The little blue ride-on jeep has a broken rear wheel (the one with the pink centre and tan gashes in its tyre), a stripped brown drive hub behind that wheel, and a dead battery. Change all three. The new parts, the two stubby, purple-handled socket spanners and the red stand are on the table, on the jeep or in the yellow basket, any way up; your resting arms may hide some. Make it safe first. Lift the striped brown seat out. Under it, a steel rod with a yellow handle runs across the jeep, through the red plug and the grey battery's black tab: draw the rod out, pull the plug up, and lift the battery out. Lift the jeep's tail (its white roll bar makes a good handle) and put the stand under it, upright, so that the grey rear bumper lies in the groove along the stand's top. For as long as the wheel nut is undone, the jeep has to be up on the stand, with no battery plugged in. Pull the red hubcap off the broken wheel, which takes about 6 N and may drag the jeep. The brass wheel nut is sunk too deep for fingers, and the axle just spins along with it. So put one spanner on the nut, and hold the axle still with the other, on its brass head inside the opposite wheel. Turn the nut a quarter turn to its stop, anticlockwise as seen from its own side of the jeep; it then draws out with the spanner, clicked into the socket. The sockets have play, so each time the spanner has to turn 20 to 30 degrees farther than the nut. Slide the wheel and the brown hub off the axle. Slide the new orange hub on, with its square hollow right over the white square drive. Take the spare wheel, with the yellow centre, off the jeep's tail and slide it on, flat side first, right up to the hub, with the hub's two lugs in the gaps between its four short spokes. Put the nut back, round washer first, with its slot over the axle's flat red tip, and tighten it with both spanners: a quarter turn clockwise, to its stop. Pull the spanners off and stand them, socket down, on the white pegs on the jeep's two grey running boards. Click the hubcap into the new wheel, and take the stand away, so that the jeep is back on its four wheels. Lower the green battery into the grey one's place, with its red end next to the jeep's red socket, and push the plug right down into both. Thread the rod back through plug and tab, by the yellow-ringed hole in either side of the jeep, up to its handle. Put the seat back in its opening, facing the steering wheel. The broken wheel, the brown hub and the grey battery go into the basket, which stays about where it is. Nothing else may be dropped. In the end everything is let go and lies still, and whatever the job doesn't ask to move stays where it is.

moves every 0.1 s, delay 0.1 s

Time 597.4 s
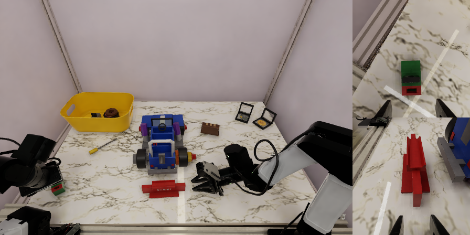C540 R516650336409541494493499600028 L393637329474587541583499555051

L498500500
L495506504
L492512508
L493512507
L495512509
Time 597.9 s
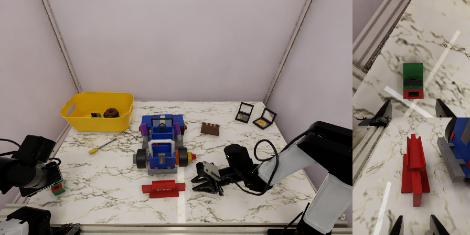C540 R516650336409541494493499600028 L390640330471587540582501558051

L498510511
L499509510
L500509509
L501507509502502499500
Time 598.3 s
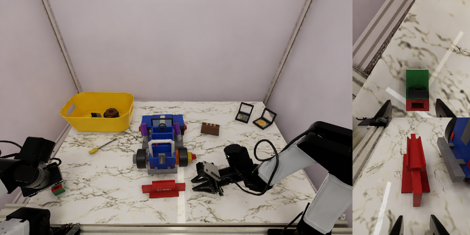C540 R516650336409541494493499600028 L389643332470587540582502557051

L501508508
L500508507
L500508507
L501507507
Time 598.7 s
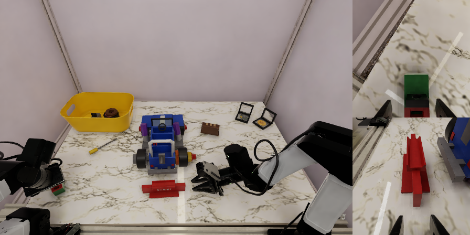C540 R516650336409541494493499600028 L388645333470586541582501557051

L502505506
L503504505
L502503504
L502502503
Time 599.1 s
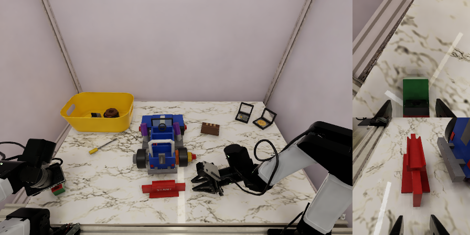C540 R516650336409541494493499600028 L388646334470586542582501557051

L502502502
L503502502
L503502501
L503502501
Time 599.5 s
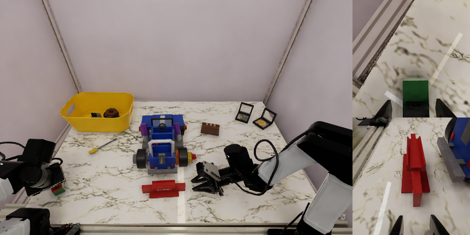C540 R516650336409541494493499600028 L388646335470586542582501557051

L503502501
L503502501
L503502501
L503502501
L503502500
L502501500
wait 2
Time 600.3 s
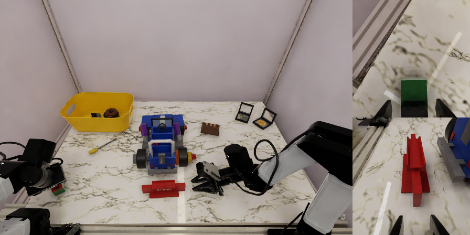C540 R516650336409541494493499600028 L388647335471586542583500556051

hold
L500500500500500500460
L500500500500500500460
L500500500500500500462
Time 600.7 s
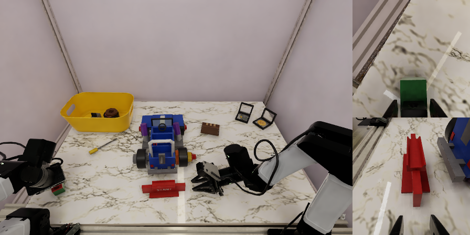C540 R516650336409541494493499600028 L388647335472586542583500556026

L500500500500500500474
L500500500500500500474
L500500500500500500474
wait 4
R511498509501503497500 L502487501500502500490
R523496517502506495500 L504474503500503500490
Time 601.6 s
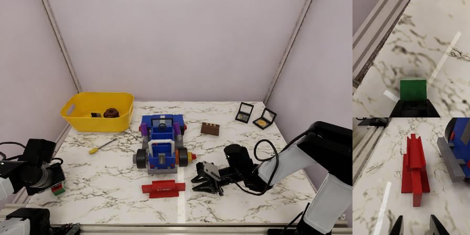C540 R516650336409541494493499600028 L388647335472586542583500556026

R533494523503509492500 L511466508498509500490
R536490523503509491500 L516460515499514500490
R538493520502508489500 L525465519498521500490
R539498519500507487500 L530472519496525500490
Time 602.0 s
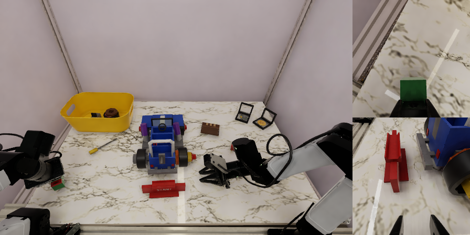C540 R525647344411545505503496600028 L391639337475587542587501550026

R539497520499508487500 L534474520496528500490
R538494522500507487500 L535473522497528500490
R527494514500504490500 L526477517499521500490
R528494514499504490500 L526477517500520499490
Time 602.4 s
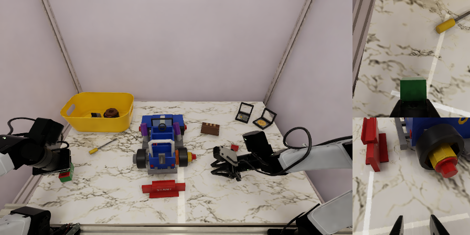C540 R537646352417554514513495599028 L399635343486590541596503527026

R530494514498504490500 L527477517500521499490
R526492513499504492500 L526477516501519499490
R530489517500505492500 L529477517501520499490
R531489516499504492500 L530477516501521499490
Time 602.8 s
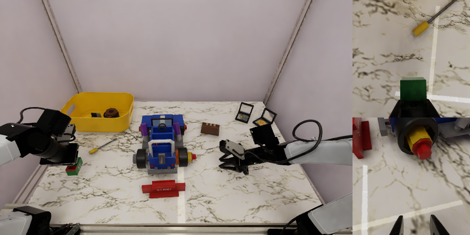C540 R547645358423561520520494598028 L406631348494591540600503507026

R530490516498503492500 L528478516501519499490
R533489520498504492500 L530477517501520499490
R533493517496503491500 L531478516501520499490
R533497516494503491500 L531477516501520499490
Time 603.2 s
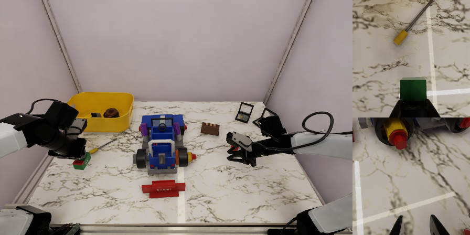C540 R555642365428565525526492596028 L413628352500592539600504492026

R535498518493502491500 L533477516502521498490
R535499518493501492500 L534477515502521498490
R533499517493500493500 L534478514501521498490
R531501516493499493500 L539477516501523497490
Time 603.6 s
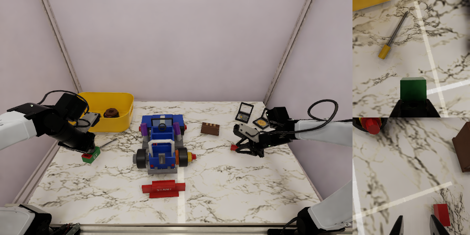C540 R568641376435571526531493595028 L422624357508593537596503471026

R528503516492498494500 L542477517501525497490
R519502510493497495500 L535479512501520497490
R512505506494497497500 L538479512501522497490
R505507502494497497500 L540478512501523497490
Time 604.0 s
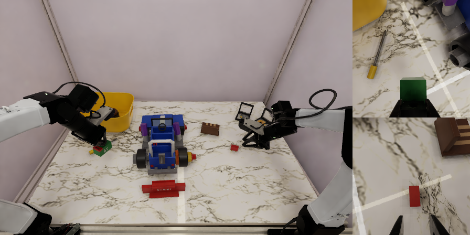C540 R575643382439576524531495595028 L431622363516593533589502454026

R502505501495497498500 L535480510502520497490
R499505502496498499500 L539480511502521496490
R495504500497498500500 L541480510502523496490
R495503499 L538479510502520496490
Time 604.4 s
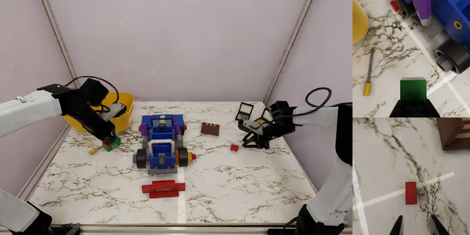C540 R576646383440577521530498595028 L440619367522593529579501438026

R495502500 L542480511502522495490
R495501500 L543481508502523495490
R495499500 L538481506502520495490
R495499499 L543482506502522495490
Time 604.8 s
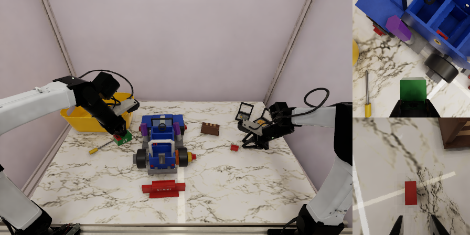C540 R576647384440577520530498595028 L449617372528592526567500426026

R495499498 L545482505501523495490
R495499498 L540482505502521495490
R495499498 L544484504502522494490
R496499498 L544486500501523494490
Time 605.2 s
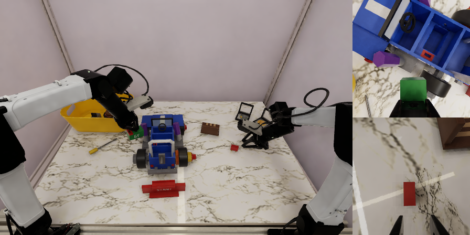C540 R575647384440577521529497596028 L460616376534592521553500415026

R497499498 L540485500501521494490
R497498498 L545487500502522493490
R497498498 L544490496501523494490
R497498498 L538488495501520494490
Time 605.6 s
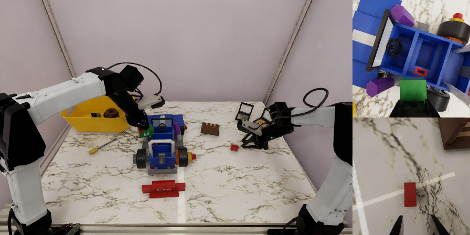C540 R575647384440577520529498596028 L472616380540591514535500406026

R497498498 L538491493501520493490
R497498498 L532493489501518494490
R497498498 L531493490501517494490
R498498498 L529494490501515494490
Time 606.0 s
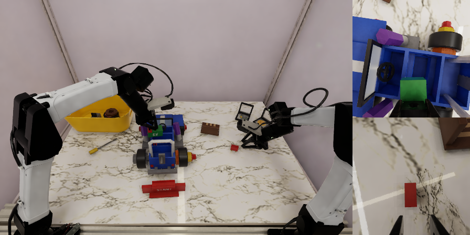C540 R575647384440577520529498596028 L480618380543590509520500402026

R499499499 L524495490501513494490
L519494490500510494490
L518492491501509493490
L517494492501507493490
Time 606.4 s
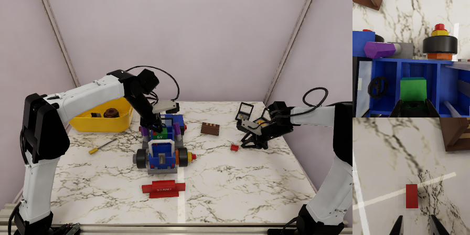C540 R574646384439577519528498596028 L484620379545589505512500401026

L516497493501506494490
L514500492500505495490
L512499492500505495490
L511497493500504495490
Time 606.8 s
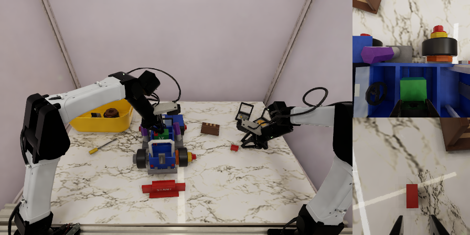C540 R574646384439577519528499596028 L485622379546589505509501400026

L511494493500504495490
L511491493500504495490
L511490493500504495490
L511490493499504495490
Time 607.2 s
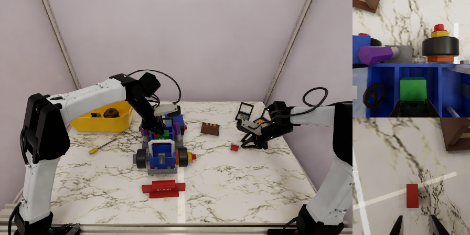C540 R574646383439577519529499596028 L485623379546589505509501400026

L511490493499503495490
L511490493499503495490
L510490493499503495490
L510490493499503495490
L510490493499503495490
L510490493499503495490
L510490493499503495490
L509491494500503496490
L508491496501502497490
L505492498501501498490
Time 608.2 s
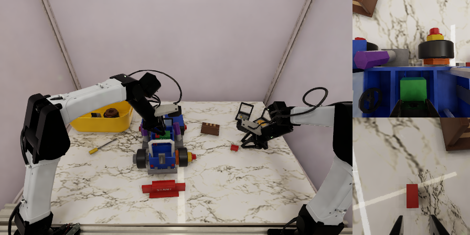C540 R574646383439577519529499596028 L487623378548588502507499400026

L503493500
L502493501
L502493502
L502493502
L502493502
L502493502
L502493502
L502493502
L502493501
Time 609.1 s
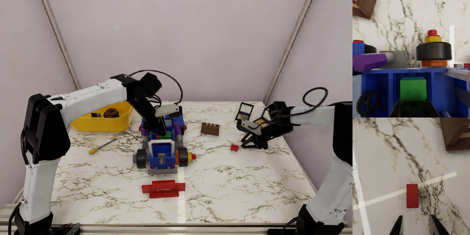C540 R574646383439577519529499596028 L488622378549587502506499400026

L501495501
L500498500
hold
hold
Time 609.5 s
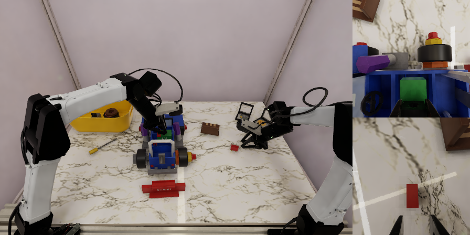C540 R574646383439577519529499596028 L488621378549587503506500400026

L500505499
L500511499500500499490
L500512499
L498516497
L498512497
L499511498
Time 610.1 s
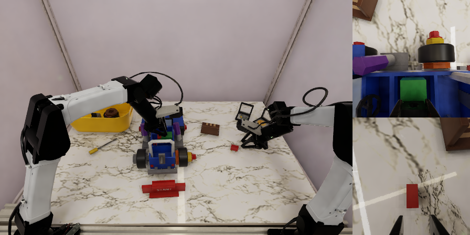C540 R574646383439577519529499596028 L488625378550587503506500400026

L498507498
L498507498500500499490
L498508497
L497508496
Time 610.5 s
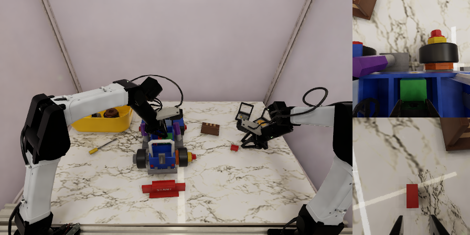C540 R574646383439577519529499596028 L489628378550586503506500400026

L497506496
L497503497
L497502497
L497501497
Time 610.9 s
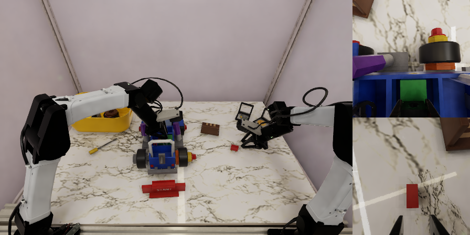C540 R574646383439577519529499596028 L489629378550586503506500400026

L497501496
L496500496
L496501496
L496501496
L496500496
L496500496
L497500496
L496500496
L496500496
L496500496
L496500496
L497500496
L497498497
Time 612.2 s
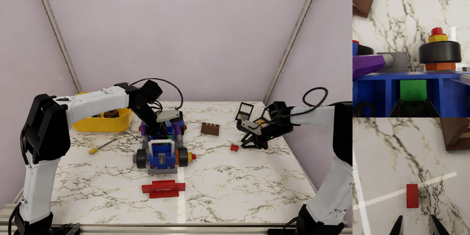C540 R574646383439577519529499596028 L488631378550587502506499400026

L498495498
L499494499
L499494499
L499494499
L499494499
L498494499
L498494499
L498494499
L498494499
L498494499
L499494499
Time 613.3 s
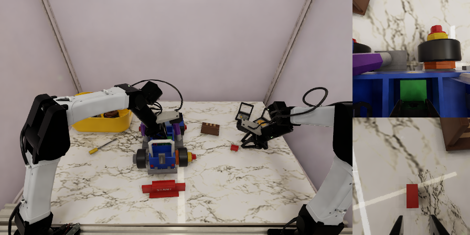C540 R574646383439577519529499596028 L488631378550587502506499400026

L499495499
L499498500
hold
hold
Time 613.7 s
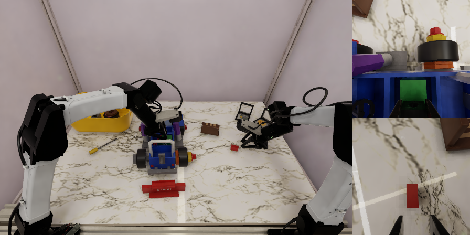C540 R574646383439577519529499596028 L488629378551586503506500400026

hold
L499506500
L499510500
L499514500
L500515501
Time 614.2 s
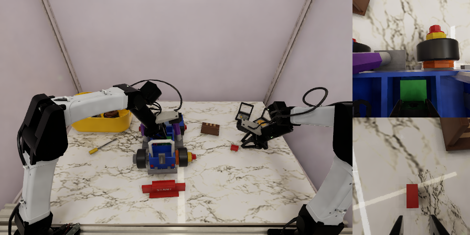C540 R574646383439577519529499596028 L488631377550586503506500400026

L500515501
L500515500
L500512501
L500512501
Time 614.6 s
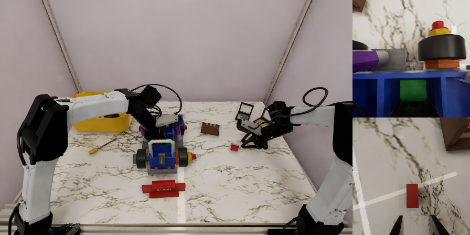C540 R574646383439577519529499596028 L488635377551586503506500400026

L500512501
L500512501
L501511500
L501511500
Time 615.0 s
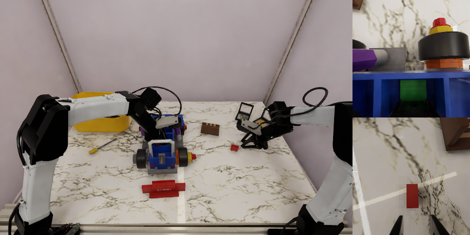C540 R574646383439577519529499596028 L488637377551586503506500400026

L501509501
L501508501
L500507500
L500507500
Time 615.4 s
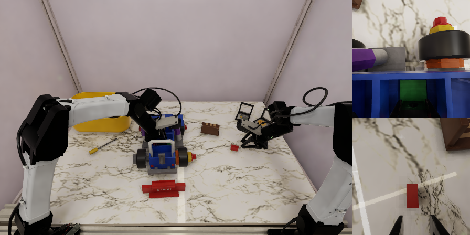C540 R574646383439577519529499596028 L488638377551586503506501400026

L500507500
L501506500
L501506500
L501506501
L501506500
L501506500
L501506501
L501506501
L501506500
L501506500
L501506500
L501506500
L500506501
L501506500
L500506500
L500506500
L500506500
L500506500
L500506500
L500507500499500500490
L500509500
L500509500
L500508500
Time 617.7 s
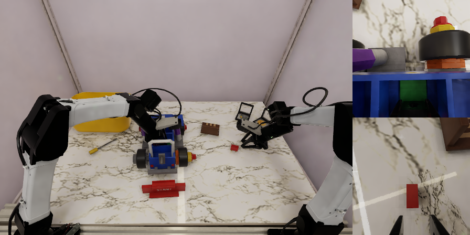C540 R574646384439577519529499596028 L488638377551586504506501400026

L500507500
L500506500
L500506500
L500506500
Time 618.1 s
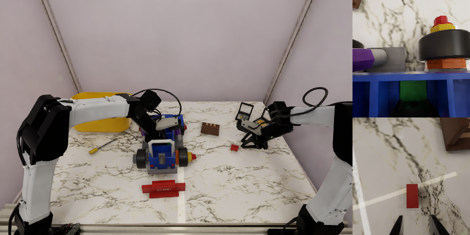C540 R574646384439577519529499596028 L488639377552586504506501400026

L500506500
L500506500
L500506500
L500506500
L500506500
L500505500
L500505500
L500505500
L500505500
R496506500500500500514 L500505500
R492512500500500500514 L500505500
R490516500500500500509 L500505500
R488519498 L500505500
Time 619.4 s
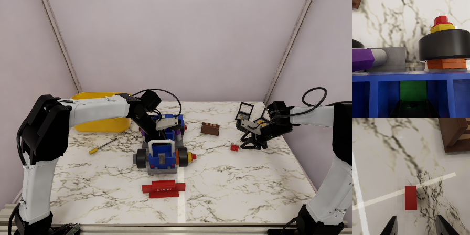C540 R573647385439577520528498596042 L488639377552586504506501400026

R492517497 L500505500
R494515498 L500505500
R495514499 L500505500
R495515497 L500505500
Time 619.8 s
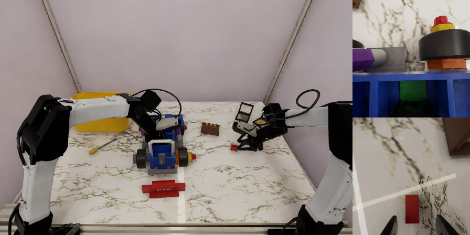C540 R571650385439576520528498596042 L488639377552586504506501400026

R494516496 L500505500
R494516496 L500505500
R496514497 L500505500
R497512497 L500505500
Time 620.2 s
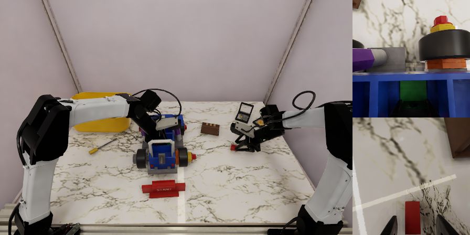C540 R569652385438576519528498596042 L488639377552586504506501400026

R499511497 L500505500
R500511496 L500504500
R500510495 L500505500
R500510494 L500505500
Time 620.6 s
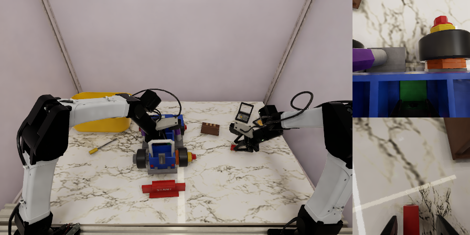C540 R568653386438576520528498596042 L488639377552585503506501400026

R500509494 L500505500
R501509494 L500504500
R501509494 L500505500
R501509494 L500504500
R501509494 L500505500
R501509494 L500505500
R501509494 L500505500
R501508495 L500505500
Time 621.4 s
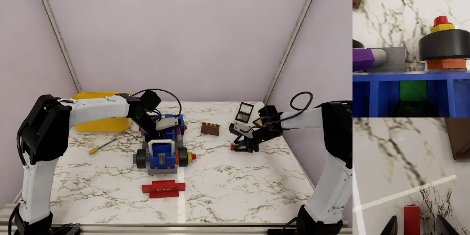C540 R568653385438576519528498596042 L488639377552585503506501400026

R501506497 L500504500
R501503500 L500505500
L500505500
L500505500
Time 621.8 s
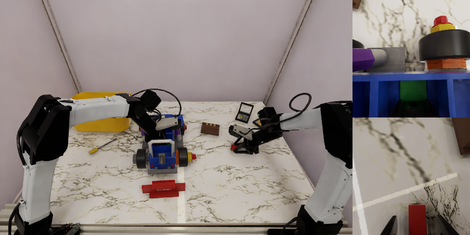C540 R568655384439577519529499596042 L488639377552585503506501400026

L500505500
R500500500500500500460 L500505500
R500500500500500500460 L500505500
R500500500500500500475 L500504500
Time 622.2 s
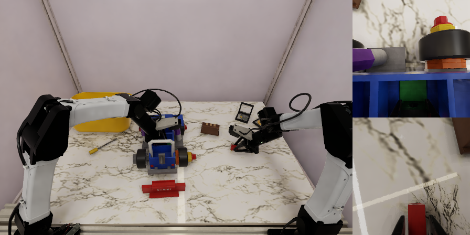C540 R568655385439577519529499596016 L488639377552585503506501400026

R500500500500500500485 L500505500
R500500500500500501485 L500505500
R500500500500500501485 L500504500
L500505500
L500505500
L500505500
L500505500
L500505500
L500505500
L500505500
L500505500
L500505500
L500505500
L500505500
L500505500
L500505500
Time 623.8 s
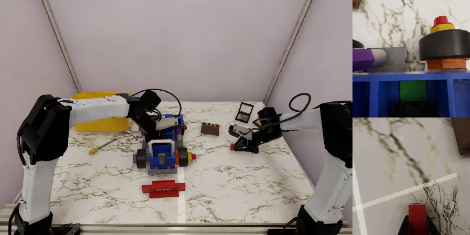C540 R568655385439577519529499596016 L488639377552585503506500400026

R497486496 L500505500499500501514
R495472493 L500505500499500501508
R487465484499499499490 L498497500500500501507
R500500500500500500490 L500500500500500500500
R500500500500500500490 L500500500
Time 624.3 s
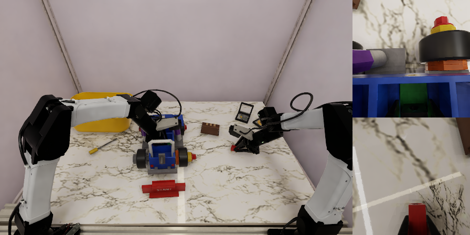C540 R566651382438577517528501596016 L489640378553585503505500400033

R505508503
R503501501
R502494503 L498500500
R502494503 L498500500
